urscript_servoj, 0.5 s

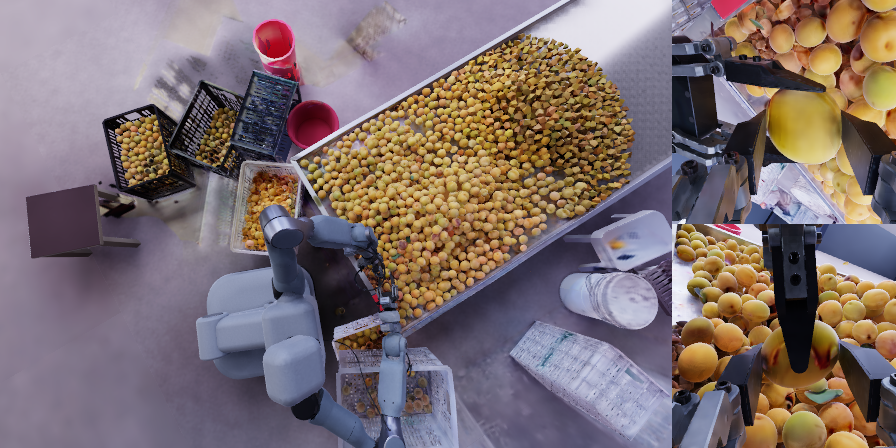R joints -151 -49 100 110 54 12 -9, 409 167 151, 11 97 -22, 89 0 45, 47. L joints 71 55 -17 -125 30 -18 -25, 406 169 151, 36 -60 -71, 24 80 -56, 44. Camera 197 291 1417, 3 11 -99, 98 -18 1
servoj([-2.6384, -0.8619, 1.7427, 1.9265, 0.9390, 0.2041, -0.1490]) # right
rq_move(136) # right
servoj([1.2329, 0.9680, -0.2927, -2.1775, 0.5188, -0.3203, -0.4389]) # left
rq_move(144) # left

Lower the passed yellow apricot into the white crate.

servoj([-2.6385, -0.8620, 1.7431, 1.9275, 0.9389, 0.2043, -0.1487]) # right
rq_move(147) # right
rq_move(107) # left
